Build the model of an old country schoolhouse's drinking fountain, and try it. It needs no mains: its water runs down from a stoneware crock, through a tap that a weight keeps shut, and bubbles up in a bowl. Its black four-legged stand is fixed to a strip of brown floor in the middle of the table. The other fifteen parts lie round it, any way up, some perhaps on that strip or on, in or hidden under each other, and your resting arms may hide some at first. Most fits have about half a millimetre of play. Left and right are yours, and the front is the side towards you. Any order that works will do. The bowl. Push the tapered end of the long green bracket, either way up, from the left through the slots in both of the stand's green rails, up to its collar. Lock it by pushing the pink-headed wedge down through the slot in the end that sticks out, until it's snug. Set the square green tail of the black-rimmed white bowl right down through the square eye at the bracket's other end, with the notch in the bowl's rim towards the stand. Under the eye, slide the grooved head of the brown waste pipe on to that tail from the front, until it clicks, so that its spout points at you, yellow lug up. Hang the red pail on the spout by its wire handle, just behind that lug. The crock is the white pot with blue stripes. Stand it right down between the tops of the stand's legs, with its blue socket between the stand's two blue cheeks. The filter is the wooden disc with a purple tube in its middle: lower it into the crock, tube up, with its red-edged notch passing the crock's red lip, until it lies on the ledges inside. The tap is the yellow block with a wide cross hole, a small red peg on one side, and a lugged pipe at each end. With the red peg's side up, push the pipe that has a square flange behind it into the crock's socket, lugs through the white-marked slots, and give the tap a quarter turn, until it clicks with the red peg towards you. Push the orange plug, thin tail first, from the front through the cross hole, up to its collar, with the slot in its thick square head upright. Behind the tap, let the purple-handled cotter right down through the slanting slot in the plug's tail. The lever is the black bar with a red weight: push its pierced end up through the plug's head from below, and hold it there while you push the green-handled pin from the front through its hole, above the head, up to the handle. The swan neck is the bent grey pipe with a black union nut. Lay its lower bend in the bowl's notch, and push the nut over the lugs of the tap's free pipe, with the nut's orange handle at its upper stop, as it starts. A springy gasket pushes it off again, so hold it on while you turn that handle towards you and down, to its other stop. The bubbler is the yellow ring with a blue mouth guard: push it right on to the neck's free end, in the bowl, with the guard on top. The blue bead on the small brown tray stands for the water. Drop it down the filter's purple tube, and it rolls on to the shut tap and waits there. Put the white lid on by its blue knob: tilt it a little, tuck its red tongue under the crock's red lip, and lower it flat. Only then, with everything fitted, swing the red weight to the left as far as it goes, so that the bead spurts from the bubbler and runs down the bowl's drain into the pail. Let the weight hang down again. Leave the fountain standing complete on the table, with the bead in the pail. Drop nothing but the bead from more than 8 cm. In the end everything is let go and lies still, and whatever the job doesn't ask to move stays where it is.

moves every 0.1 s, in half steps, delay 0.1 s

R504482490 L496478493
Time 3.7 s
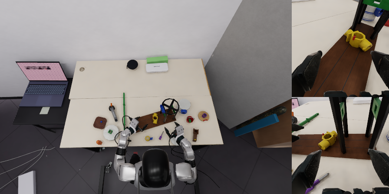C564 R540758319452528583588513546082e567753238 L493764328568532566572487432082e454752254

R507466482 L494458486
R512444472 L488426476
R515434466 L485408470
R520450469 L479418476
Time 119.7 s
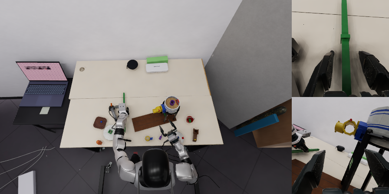C564 R528738316447466578583463541069e568753238 L453776359492564576599500510042e455734280

L500504503
L501502504501502501460
L503502503501502501460
L503500503501500501473
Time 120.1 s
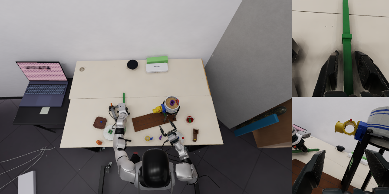C564 R528738316447466578583463541069e568753238 L453776359492564577599500510012e456734281

L501498501501500501489
L501500501500500500489
L503498503500502500489
hold
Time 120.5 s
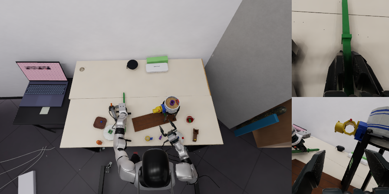C564 R528738316447466578583463541069e568753238 L453776359492564577600500510012e456734281

hold
hold
R510504502493500496500 L499480499
R520510506487502490500 L500460500
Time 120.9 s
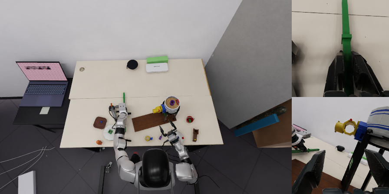C564 R528739316446467578583463542069e569752238 L453776359492564576600501510012e456733281

R539512512479502487500 L504448499501502501490
R552512519476504487500 L509452497501502501490
R559506520475504488500 L514452494508510509490
R561502522476504493500 L519456487513514516490
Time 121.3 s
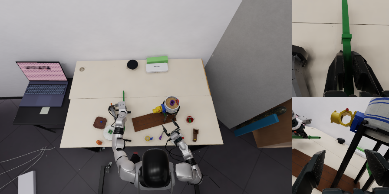C564 R536741319444484582579461546069e576748238 L454767359491561579600506506012e453733279

R559498523476504495500 L521452485518520521490
R559496523477504497500 L528450483520522526490
R555490525480504497500 L528448483522522529490
R553486523482504498500 L528450481522522529490
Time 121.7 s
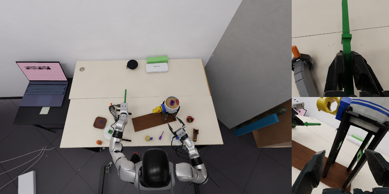C564 R545741323445497583579465551069e581743239 L458759356494551586598520495012e448735275

R551482523483504500500 L524450482524522530490
R549482522483504500500 L524452482524524530490
R548478523483504500500 L526456480524524530490
R548478523483504500500 L527456479524524530490
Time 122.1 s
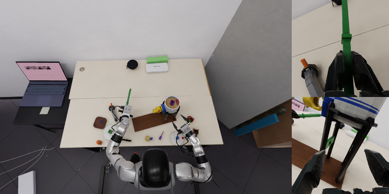C564 R551738325445505583578469554069e585738242 L462753353498540592592537486012e445735271

R546476522484504498500 L530460479524524527490
R545476520486502500500 L530462479524524527490
R541476519486502500500 L530466476524524527490
R538474519486502500500 L530468476524524527490
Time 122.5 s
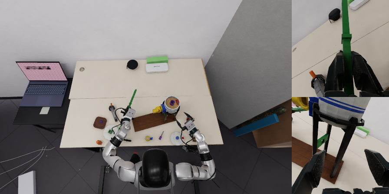C564 R556736328444514582577473557069e588733245 L468747349507528596582554478012e441733268

R537474517486504500500 L531472475524526527490
R537472517489504500500 L531476475522526529490
R535476516489504500500 L529482472522526529490
R535476516489504497500 L529486472522526529490
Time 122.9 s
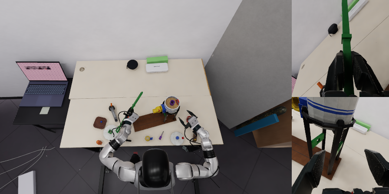C564 R560733331444521580577477560069e590728249 L473744345519518596567569474012e438731265

R532478516487504496500 L526490472522524529490
R532482516487502496500 L526492472521524530490
R524488510493502499500 L524500471521524530490
R520492506 L523504472521524533490
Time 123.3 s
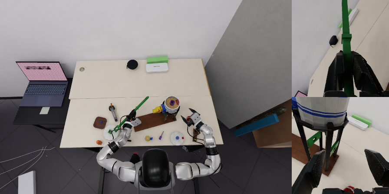C564 R564731333444529578576479562069e591724252 L478743340532511594550583473012e435729262

R511490503 L522510471521522533490
R511488503 L517512472521522533490
R511488503 L516516473521520530490
R511488503 L514518475521520530490
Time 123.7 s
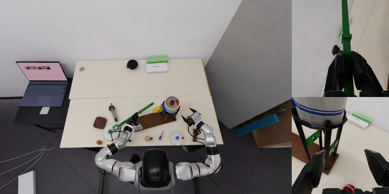C564 R564731333444529578576480562069e591724252 L483745334545508589530593477012e434728260

R510490504 L509522477521516530490
R506492503 L507520479522516531490
R504496501 L507518482525516529490
R501496501 L507518485527516527490
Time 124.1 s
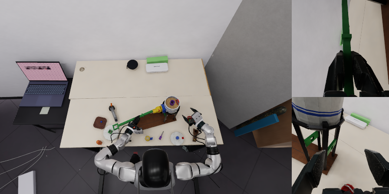C564 R565730333445529579577480561069e591724252 L487749330554505584511599487012e433727260

L507512490524512521490
L509506494520510517490
L507500501513504510490
L508500506507500504490
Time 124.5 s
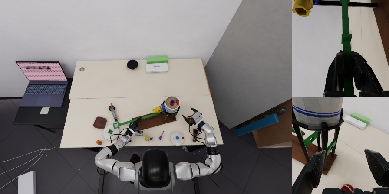C564 R565730333445528579577480561069e591724252 L489750328561502580500600498012e434728260

L506500509
L503500509
L503500511
L504500510
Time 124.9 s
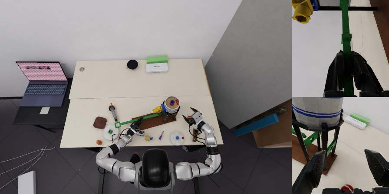C564 R565730333445528579577480561069e591724252 L492750329561501579500600498012e435730262

L501498507
L494500506
L491498506
L493498504
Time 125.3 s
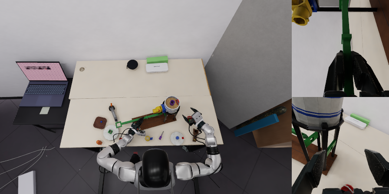C564 R565730333445528579577480561069e591724252 L493750329561502579499600498012e436730262

L493498504
L493496504
L493498504
L496496504
L497498503
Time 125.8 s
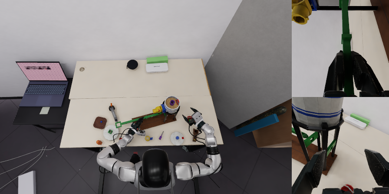C564 R565730333445528579577480561069e591724252 L492750330560501580499600499012e436730262

hold
hold
hold
L510504502503500500490
L518506502506502500490
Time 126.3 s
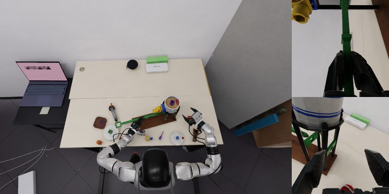C564 R565730333445528579577480561069e591724252 L493750330560500580500600500012e436731262

L517506500
L508504500
L507502501
L510500502
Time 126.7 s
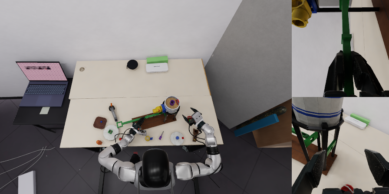C564 R565730333445528579577480561069e591724252 L495751330560499580500600502012e437733263

L510502502
L513502502
L516502502
L513502502
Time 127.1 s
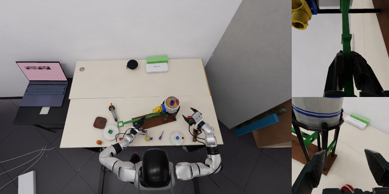C564 R565730333445528579577480561069e591724252 L497751331560499580500600502012e438733264

L513502502
L517502503
L513500502
L507500501
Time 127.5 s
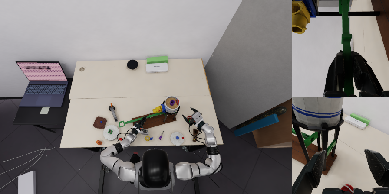C564 R565730333445528579577480561069e591724252 L499751331560499580500600501012e439734265

hold
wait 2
L513500504
L524500507
L539500512
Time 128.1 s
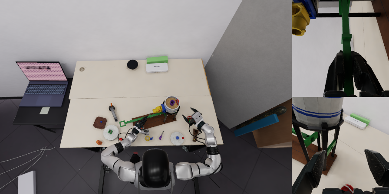C564 R565730333445528579577480561069e591724252 L501751332561499580500600501012e441735266

L544500513
L535500510
L528500509
L524500507
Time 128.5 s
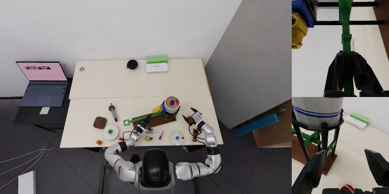C564 R565730333445528579577480561069e591724252 L507751334561499580500600501012e445738269

L524500507
L520500506
L518500504
L517500506
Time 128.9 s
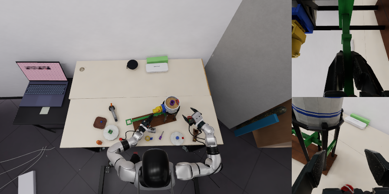C564 R565730333445528579577480561069e591724252 L511751335561499580500600501012e448739271

L517500506
L517500506
L511500503
L504500501
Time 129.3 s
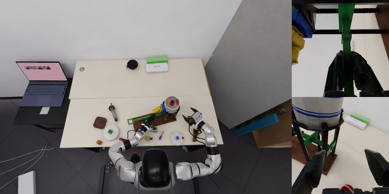C564 R565730333445528579577480561069e591724252 L514751336561499579500600501012e450739272

hold
hold
L511500503
L521500504499498501490
L527500507
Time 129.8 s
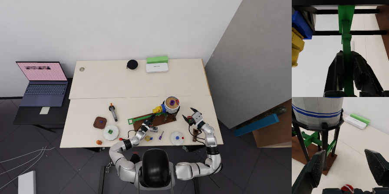C564 R565730333445528579577480561069e591724252 L516751336560499580499600501012e452740273

L525500506
L523500506
L520500506
L516500504
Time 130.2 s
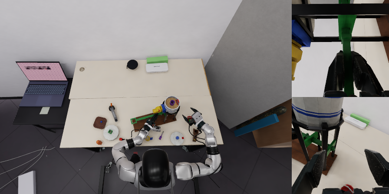C564 R565730333445528579577480561069e591724252 L520751337560500580499600501012e456741275

L516500504
L516500504
L516500504
L508500503
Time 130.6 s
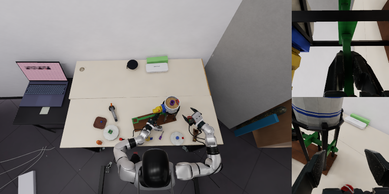C564 R565730333445528579577480561069e591724252 L522751338560500580499600501012e458741276

hold
hold
hold
L500500500500500500522
L500500500500500500522
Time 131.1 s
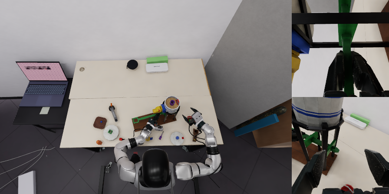C564 R565730333445528579577480561069e591724252 L522751338560500580499600501015e458741276

L501500499500502500517
L503498497
L494500489
L489502480
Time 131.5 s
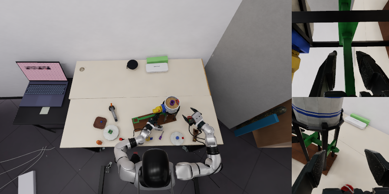C564 R565730333445528579577480561069e591724252 L522751338560500580499600501032e457741276

L482500467
L478500460
L479498462
L485496464
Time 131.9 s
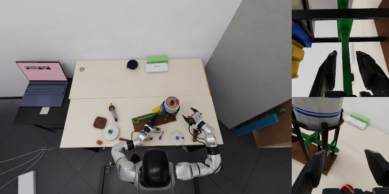C564 R565730333445528579577480561069e591724252 L518751333560500580498600501032e453741273

L473492470497496497522
L458492471494490494522
L442496464485484487512
L437496458478482483500
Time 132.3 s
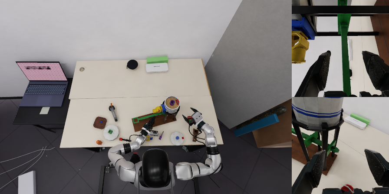C564 R565730333445528579577480561069e591724252 L511751328556503583500600497054e447741267

L440502456471484478500
L445506456466486474500
L451510456466488471500
L455510457465488470500
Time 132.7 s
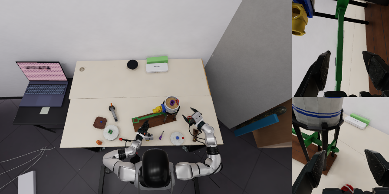C564 R565730333445528579577480561069e591724252 L499753320547513587514597479054e441740258

L459508459465488470500
L462506461466490469500
L458504463466488469500
L455502466466488469500e477474439
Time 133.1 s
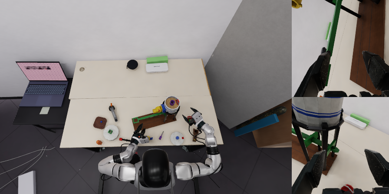C564 R565730333445528579577480561069e591724252 L491756314543524587531587461054e436737249

L448498470468486470500e477466439
L442494475469484471500
L434492481469484474500
L429494482469482474500
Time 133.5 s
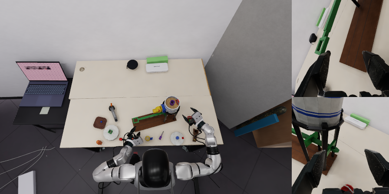C564 R565730333445528579577480561069e591724252 L480757309537535586548572450054e432730239

L449492488479488481500
L446492494482486484500
L435498494478484483500
L442502492479486487500
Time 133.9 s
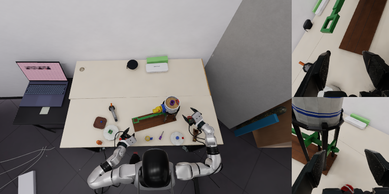C564 R565730333445528579577480561069e591724252 L469757306533545583559559445054e430722233

L441498497480484483500
L436502492475484480500
L427506488468480473500
L429502491471480470500
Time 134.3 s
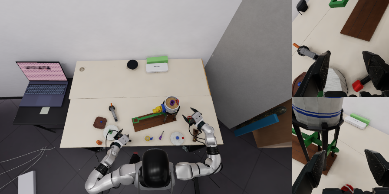C564 R565730333445528579577480561069e591724252 L458758305531554579569544443054e430717228

L434500492471482467500
L435502491472482466500
L432502491471482467500
L429502491469482469500
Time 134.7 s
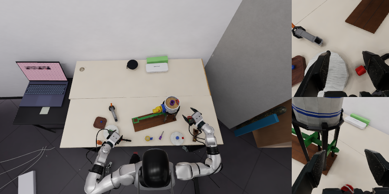C564 R565730333445528579577480561069e591724252 L448758303534560573581521445054e430715227

L429504491472482477500
L436502492478484486500
L448504492482486493500
L458502494486490494500
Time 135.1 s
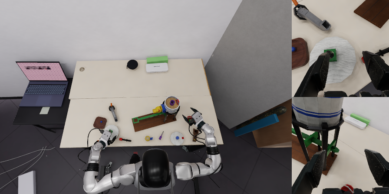C564 R565730333445528579577480561069e591724252 L438759302535566566586506450054e429714229

L468500495490492496500
L472500494492492497500
L477500494493494499500
L476498495494494500500
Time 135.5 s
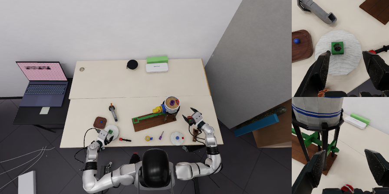C564 R565730333445528579577480561069e591724252 L433759302533569564588502452054e429712230

L476500495494494500500
L476500495494494500500
L476500495493494501500
L483500497494494500500
